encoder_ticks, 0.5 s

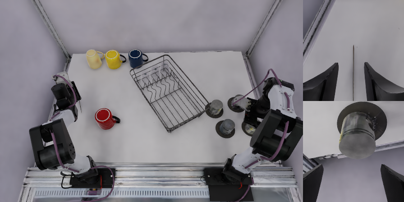R joints -28 92 70 -70 0 -98, 226 -462 104, -4 2 -100, 94 -34 -5, 81. L joints 20 86 38 24 0 1, 393 444 116, 86 31 -41, 33 -94 -1, 34. Camera -156 7 954, 51 3 -86, 0 -100 -3
1726,3098,2839,1251,2053,933,81,2271,3025,2480,2319,2045,2056,34

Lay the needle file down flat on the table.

1728,3101,2758,1363,2052,935,81,2271,3025,2480,2319,2045,2056,34
